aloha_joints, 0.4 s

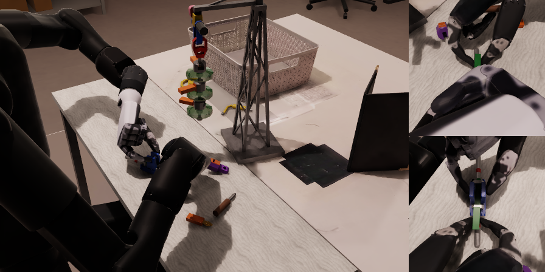R joints -26 -24 24 -13 -30 15 54, 350 -34 27, -33 49 -81, 83 55 -1, 9, tips 6 100 168, 9 134 177, -12 101 122, -23 102 121, -37 101 123. L joints -64 39 -93 1 109 2 55, 327 3 44, 38 -60 -71, -84 -54 0, 22, tips 29 110 162, 31 157 167, 30 111 106, 50 114 101, 65 118 97. Camera 47 -779 683, 39 72 -58, 88 -48 -1
[-1.125, 0.680, -1.615, 0.010, 1.903, 0.036, 0.966, 0.22, 0.029, 0.110, 0.162, 0.031, 0.157, 0.167, 0.030, 0.111, 0.106, 0.050, 0.114, 0.101, 0.065, 0.118, 0.097, -0.456, -0.416, 0.414, -0.227, -0.518, 0.256, 0.947, 0.09, 0.006, 0.100, 0.168, 0.009, 0.134, 0.177, -0.012, 0.101, 0.122, -0.023, 0.102, 0.121, -0.037, 0.101, 0.123]

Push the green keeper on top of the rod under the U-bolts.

[-1.128, 0.680, -1.621, 0.009, 1.900, 0.041, 0.960, 0.02, 0.029, 0.109, 0.163, 0.031, 0.157, 0.167, 0.030, 0.111, 0.106, 0.050, 0.114, 0.101, 0.065, 0.118, 0.097, -0.457, -0.415, 0.424, -0.229, -0.511, 0.260, 0.946, 0.27, 0.006, 0.098, 0.169, 0.008, 0.138, 0.178, -0.012, 0.101, 0.122, -0.023, 0.102, 0.121, -0.037, 0.101, 0.123]
